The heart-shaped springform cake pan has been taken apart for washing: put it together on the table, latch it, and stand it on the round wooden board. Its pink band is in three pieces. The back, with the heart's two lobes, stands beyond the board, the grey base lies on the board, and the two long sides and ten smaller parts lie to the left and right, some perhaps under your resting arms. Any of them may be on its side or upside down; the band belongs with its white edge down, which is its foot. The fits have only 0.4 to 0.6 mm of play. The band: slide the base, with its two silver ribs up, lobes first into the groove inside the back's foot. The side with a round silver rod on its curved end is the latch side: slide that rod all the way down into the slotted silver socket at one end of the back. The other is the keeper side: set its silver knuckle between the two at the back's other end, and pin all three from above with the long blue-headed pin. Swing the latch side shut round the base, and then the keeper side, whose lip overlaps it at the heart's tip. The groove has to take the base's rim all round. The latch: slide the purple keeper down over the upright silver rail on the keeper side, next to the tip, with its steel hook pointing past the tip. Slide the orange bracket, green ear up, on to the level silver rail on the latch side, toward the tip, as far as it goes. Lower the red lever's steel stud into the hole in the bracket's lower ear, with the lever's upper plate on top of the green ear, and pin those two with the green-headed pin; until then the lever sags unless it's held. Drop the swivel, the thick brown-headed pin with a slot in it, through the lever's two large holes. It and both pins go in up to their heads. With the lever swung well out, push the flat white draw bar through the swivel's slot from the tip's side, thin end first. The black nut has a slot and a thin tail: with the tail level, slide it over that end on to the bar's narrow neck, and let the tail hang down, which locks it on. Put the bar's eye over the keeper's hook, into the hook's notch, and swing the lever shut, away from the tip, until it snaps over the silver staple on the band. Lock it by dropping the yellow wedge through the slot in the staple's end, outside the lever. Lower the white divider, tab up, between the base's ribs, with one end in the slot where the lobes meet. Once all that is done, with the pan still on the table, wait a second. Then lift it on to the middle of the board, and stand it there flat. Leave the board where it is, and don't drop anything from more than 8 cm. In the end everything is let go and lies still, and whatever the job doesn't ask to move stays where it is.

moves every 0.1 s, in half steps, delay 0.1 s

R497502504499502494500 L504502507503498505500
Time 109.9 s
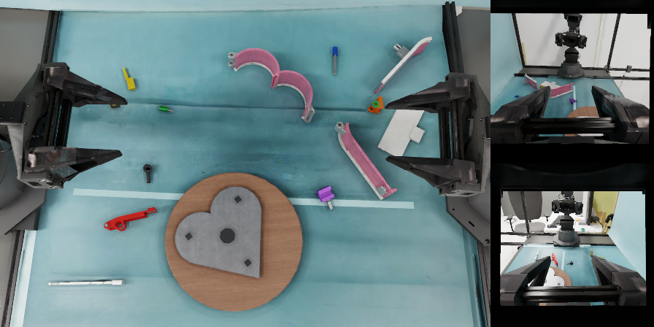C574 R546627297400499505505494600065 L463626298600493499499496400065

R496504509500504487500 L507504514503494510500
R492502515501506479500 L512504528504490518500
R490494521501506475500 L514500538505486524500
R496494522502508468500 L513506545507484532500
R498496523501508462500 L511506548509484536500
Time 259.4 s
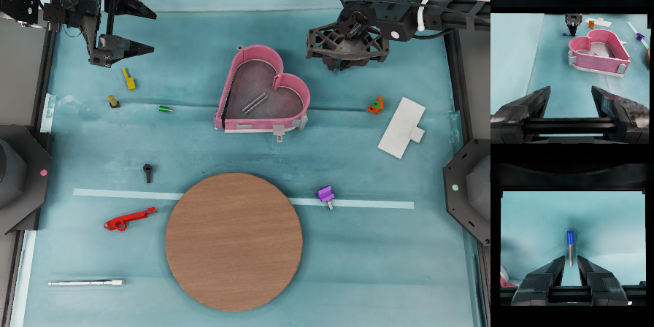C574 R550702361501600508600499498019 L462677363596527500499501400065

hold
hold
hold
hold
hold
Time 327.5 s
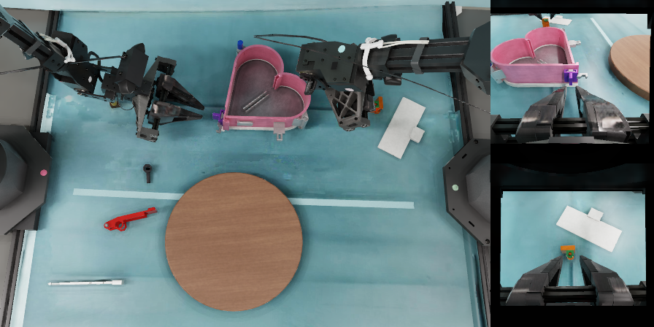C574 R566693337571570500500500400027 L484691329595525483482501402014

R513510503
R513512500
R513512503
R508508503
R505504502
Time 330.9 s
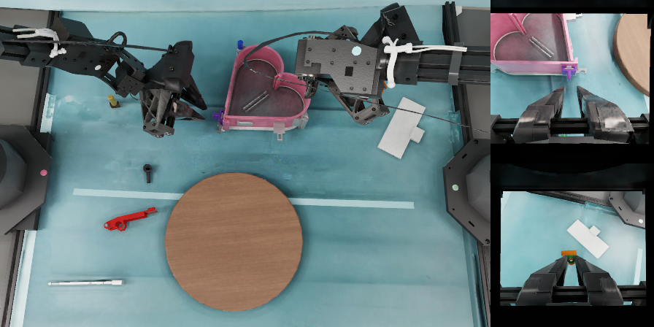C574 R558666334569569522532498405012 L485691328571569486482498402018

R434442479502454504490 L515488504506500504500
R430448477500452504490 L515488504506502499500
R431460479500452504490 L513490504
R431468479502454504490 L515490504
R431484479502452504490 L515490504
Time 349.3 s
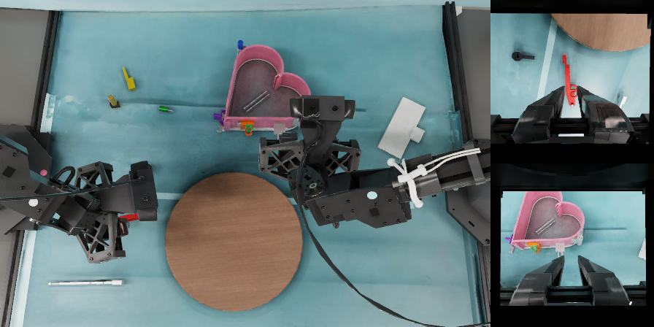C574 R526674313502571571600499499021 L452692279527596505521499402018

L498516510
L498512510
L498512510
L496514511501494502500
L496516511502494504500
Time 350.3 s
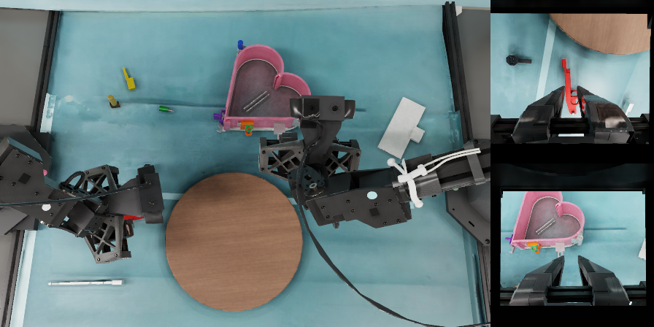C574 R526674313502571571600499499021 L453696279525597506521501402018

L496504509
L496502509
L496502509
L496502506
L497500504
hold
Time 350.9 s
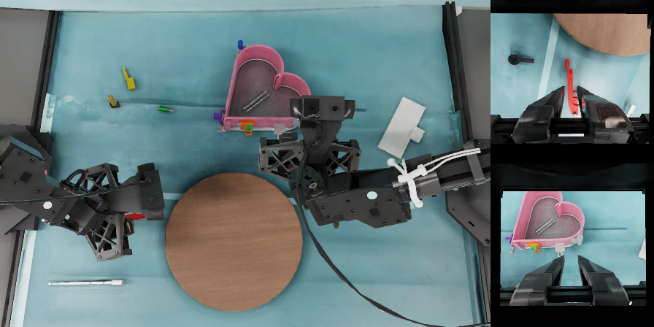C574 R526674313501571571600499499021 L453697280525597507523501403018

hold
L498500501500500500482
L500500500499500498482
L500500500500500500493
L500500500500500500494
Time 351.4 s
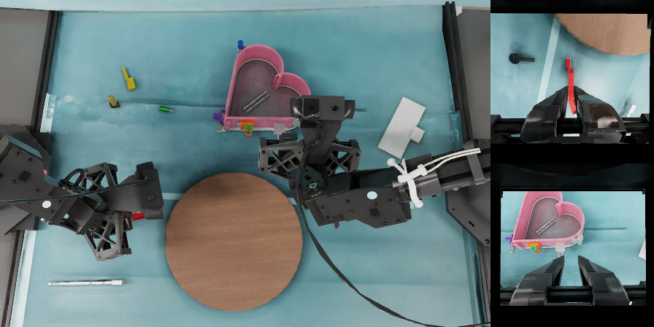C574 R526674313501571571600499499021 L453697281525597506523500403007

L500500500500500500494
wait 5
R500498500495502503500 L500484500
R499496498489504505500 L500466500
R496492502482510509500 L504450498
R493488504477512512500 L507444496
R489484505470516515495 L514460497494500492494
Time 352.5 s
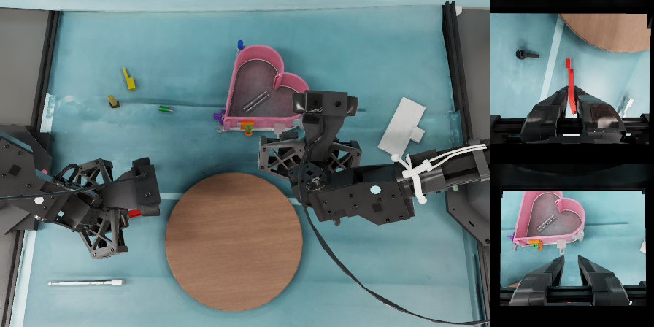C574 R526673312501577564600503495021 L451691281524597507524501403007

R488480504466518517495 L520474499487498488494
R488480504462520519500 L532478506480494479494
R487478502463520521500 L538478510475492472494
R486478503462520521500 L541476515474490466494
R485478501462520521500 L544476516477490462494
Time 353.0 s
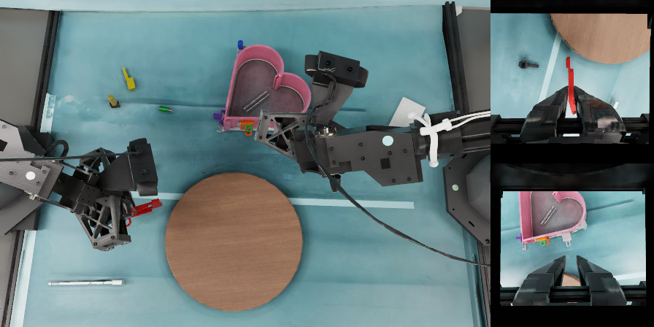C574 R523669312497591542597513479017 L458685283539592495527483405007

R484478499462520521500 L547474519482490460494
R482476500462518521500 L550472520484490459494
R482476500462518521500 L554468522489490456494
R482476500462520523500 L555466526493488454494
R482476500462520523500 L558466527502488454494
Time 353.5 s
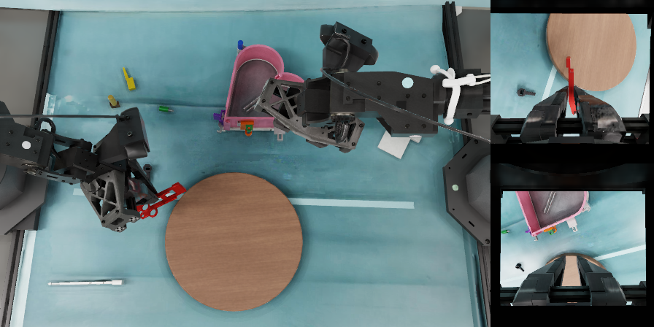C574 R521664312488598518591518462017 L468679287564576489526466410007

R482474500462518523500 L559466529507486456494
R482476500462520521500 L558468531513486460494
R480476501462520521500 L559466533516484461494
R479474499462520523500 L557466530522482464494
R479474499462520523500 L557466525528482466494
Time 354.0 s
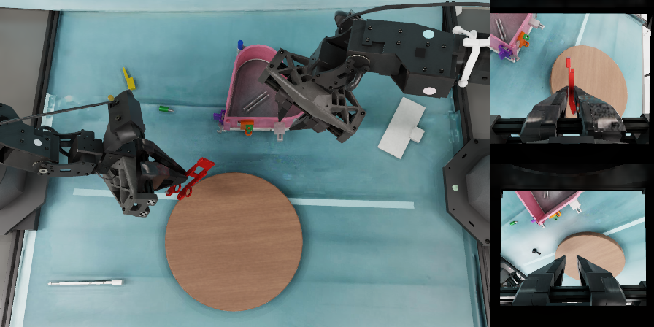C574 R517658312472596492580519443017 L481672296586550505525466409007

R482474500462520521500 L557462521530482470494
R487482500461520520500 L558460522530480471494
R488484499459520521500 L555460521532478475494
R487482500461520520500 L552460519533476477494
R491488500473514513500 L536470509521484485494
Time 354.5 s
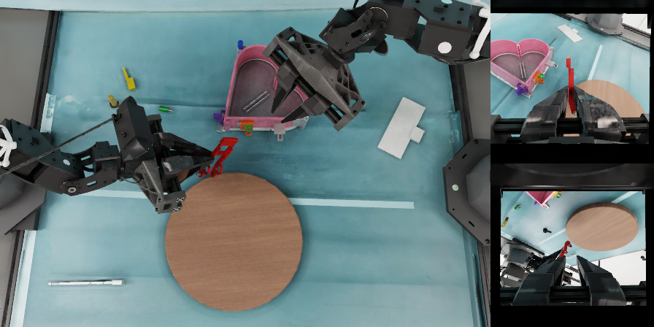C574 R514652313456586473570514430017 L491667302591532527534481408007

R491492500475514513500 L532472506519484488494
R492490497475514513500 L532472506521484487494
R491490500475514513500 L531472504521484487494
R495496503482510509500 L521476498513490491494
R496498502484508508500 L519478497513492494494
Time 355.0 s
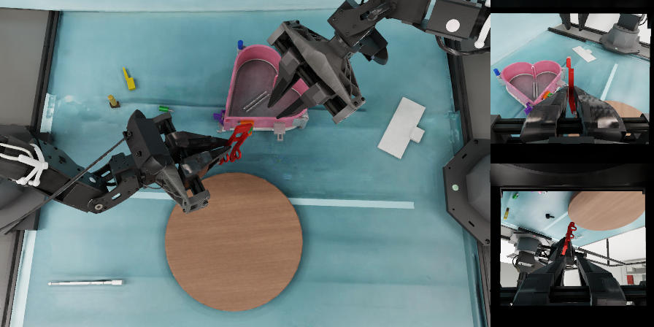C574 R512649313446576464562507422017 L497663305588520543546492411007

R496498502485508505500 L519480497513492494494
R495496503485510505500 L519478497514490493494
R495498503484510508500 L519478497514490493494
R496500502487508506500 L515480495508494494494
R497498504487508506500 L515482495508494494494
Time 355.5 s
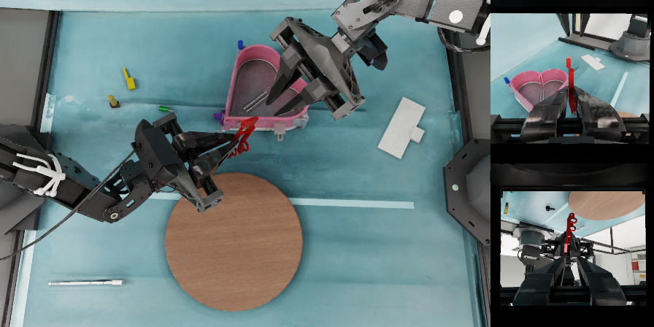C574 R511647313440569460558503419017 L500661307584514553553499415007

R496496502485508505500 L515480495511492495494
R497500504488508504500 L513482491509496496494
R498504505492506502500 L510484488504500496494
R499506503 L506486490
R499506503 L505486488
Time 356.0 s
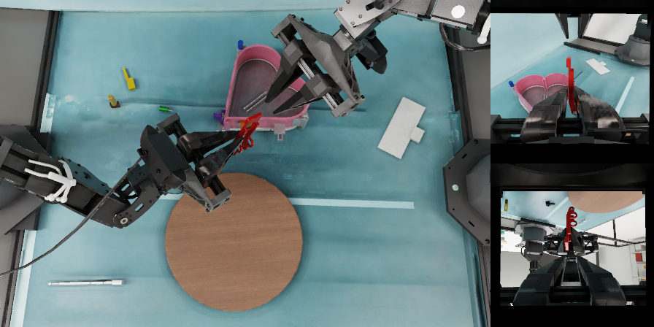C574 R511646313438566458556501417017 L501661308582511557557501418007

R501506502 L505486488
R501506502 L505486488
R499506503 L504488491
R499504503 L504492494
L501494497
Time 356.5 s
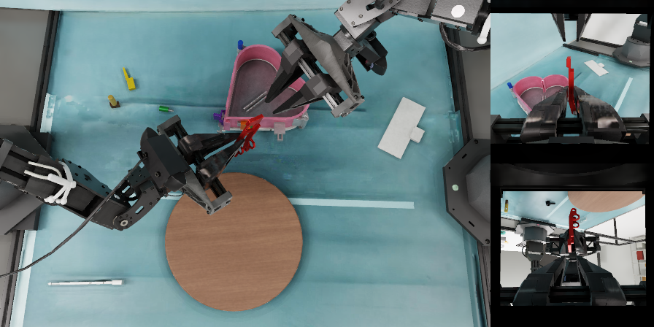C574 R511646313437565458555500417017 L502660307582510556556501417007

R500504500 L502496499
R500504500 L500496500
R501504502
hold
R500504500
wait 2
R490510494
R483518488503500501500
R484518486
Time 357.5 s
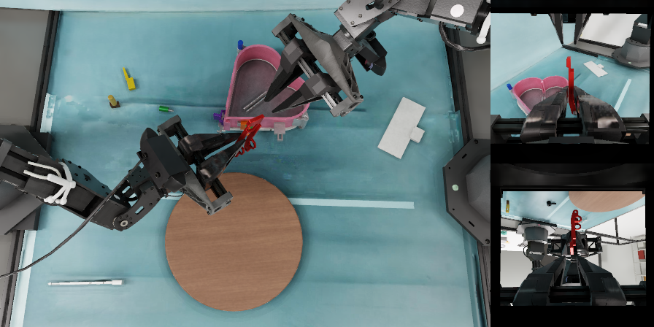C574 R510647314436565459554500416017 L502659306582510556556501417007

R484518481
R487518482
R488514486
R492512488
R490510489
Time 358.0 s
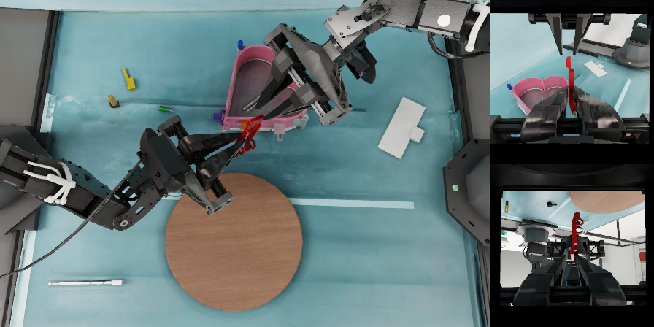C574 R508650312436565459554501416017 L502659306582510556556501417007

R490508489
R489508487
R489508487
R489508487
R491504491
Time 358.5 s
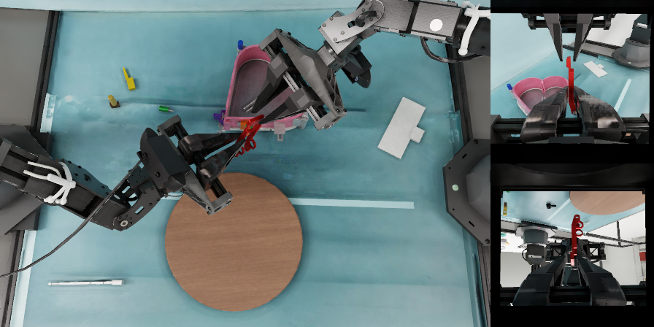C574 R506652311436565459554500416017 L502659306582510556556501417007

R494502492
R495500494
R495498494
R495498494
R497496495
R496496497
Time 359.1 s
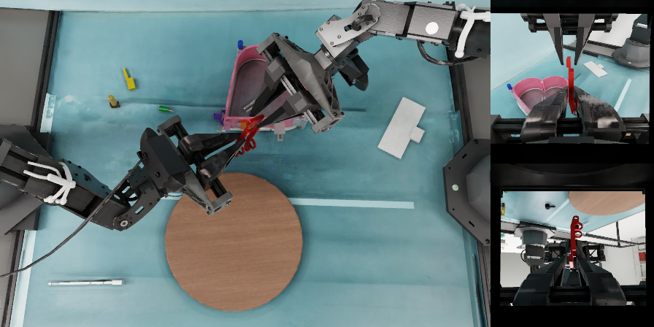C574 R506652310437565459555500416017 L502659306582510556556501417007

R496496502
R497496499
hold
hold
R498498501501500502492
R499500503501500502492
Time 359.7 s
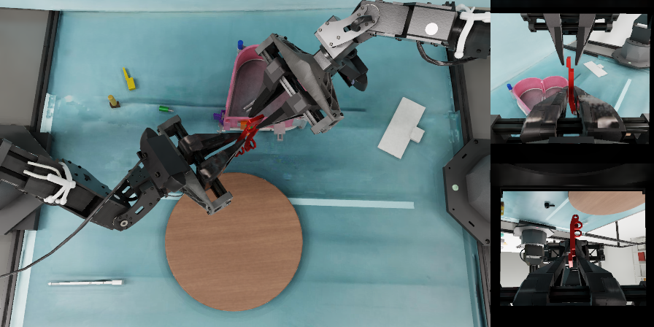C574 R505652310436565459555500416015 L502659306582510556556501417007

hold
hold
hold
hold
R503502501500500500493
R502502499499500498493
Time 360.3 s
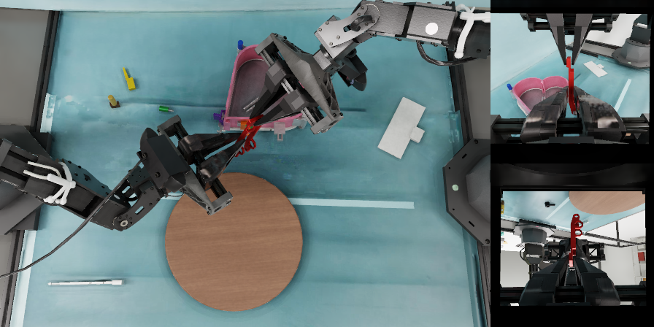C574 R505652310436565459555501417007 L502659306582510556556501417007

R500500500499500498495
R501500502500502500495
R501500502500502500496
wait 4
L500498500500500500514
L500498500500500500509
L500500500500500500506
hold
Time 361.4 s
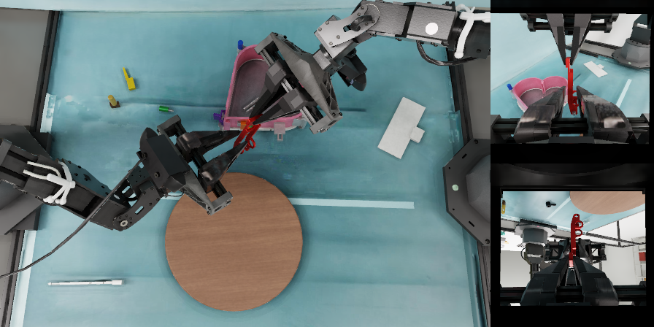C574 R505652310436565459554501416005 L502659306582510556556501417016

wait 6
L484498490
L467496479
L455498469
L450500467
R500504500504498496496 L462512490502506504540
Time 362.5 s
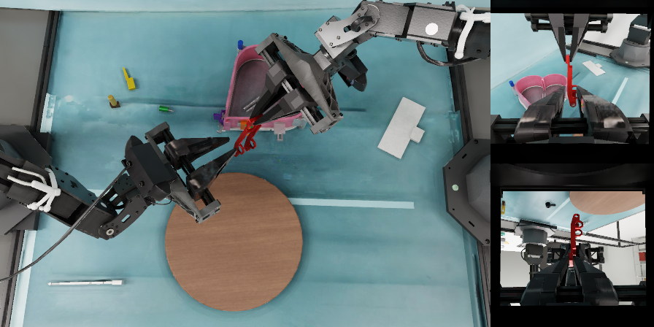C574 R505652310436565459554501416005 L497657302583509556556500417016

R499508498510496493496 L471524514501514506540
R496514491516492487496 L474542538500520509535
R490514489521490487496 L470550548498524510516
R487522488527488482496 L470554548498526510506
R484532490531488478496 L470554544499528512500
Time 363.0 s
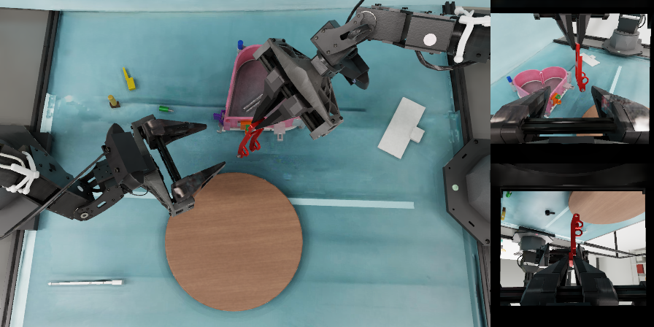C574 R506654308442573464557504418005 L491663305589512543543501410064

R484536490535486476496 L471552541501526511500
R484536490537486475496 L472550538501524511500
R484536490537486475496 L471550537501524511500
R483534493537486475496 L472550534499524512500
R483536493537486475496 L470550535499522512500
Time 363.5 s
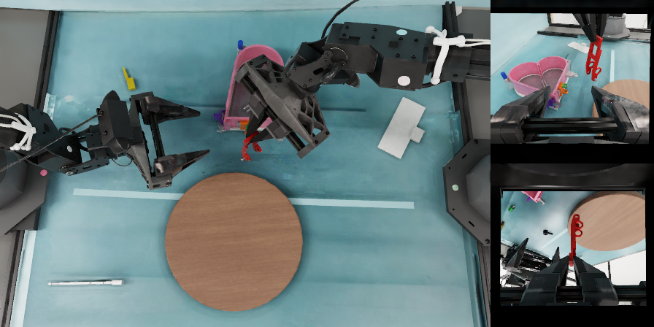C574 R504660306460589479565512425005 L486671313596517524524502403064

R484534495538484474496 L471550532499522512500
R484534495539486476496 L471550532499522512500
R484534495539486476496 L470552533496522511500
R482532496538486477496 L468550534496522511500
R484532495537486475496 L470546533496520509500
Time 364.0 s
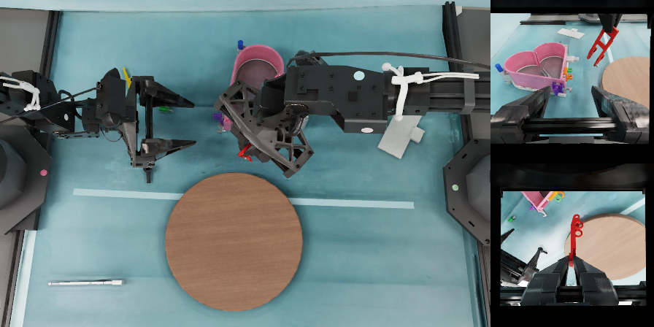C574 R502667303479598502574517435005 L481680320597523506505504400064

R484530495538488474496 L477538530495516507500
R484530495538488474496 L483530524496514506500
R483530493539486476496 L489520514496508504500
R484530495539486476496 L494512510
R484528495539486476496 L496508506
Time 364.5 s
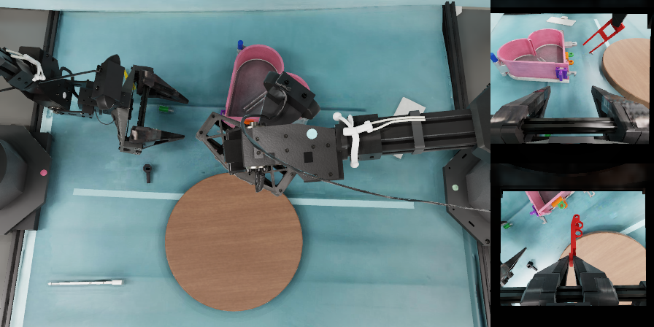C574 R500675301499596529584516448005 L477686324596527493492503400064

R484526495538488477496 L497506508
R484524495538488477496 L497506508
R486524494539488476496 L498506510496494502500
R486522494539488476496 L498504510
R486524494539486476496 L498502505
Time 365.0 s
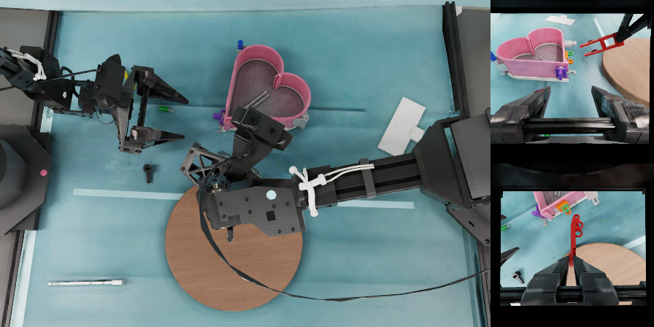C574 R498681299512585551590513458005 L477686324596527493493502400064

R484522495539486476496
R484520495539486476496
R486518494538488477496
R487516493538488477496
R490512494531490482496
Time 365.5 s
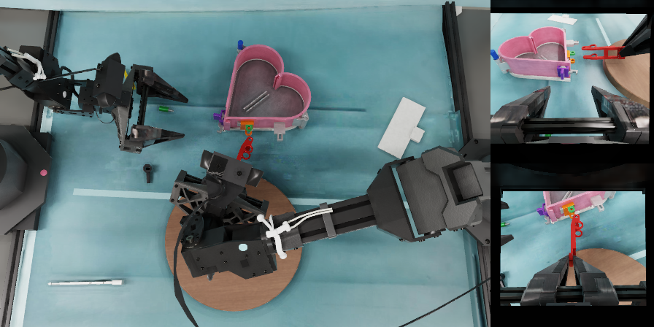C574 R496688297522564574595503469005 L477686325596528494494501400064

R490508494525492487496
R491500496519494493496
R493498499513496496496
R493498499512496496496
R493498499512496496496
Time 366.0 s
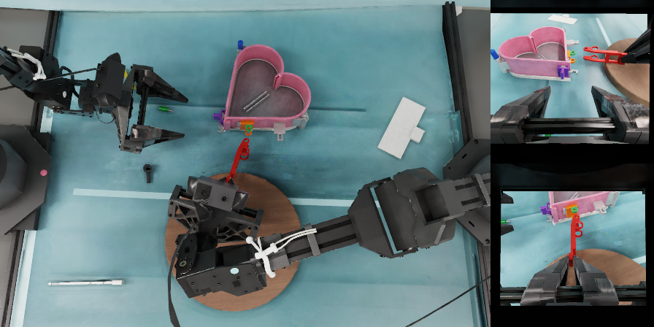C574 R495690296524554581596498473005 L477686325596528494494501400064

R495498503511496499496
R498498510507498501496
R499496512506498499496
R501496515
R500494518
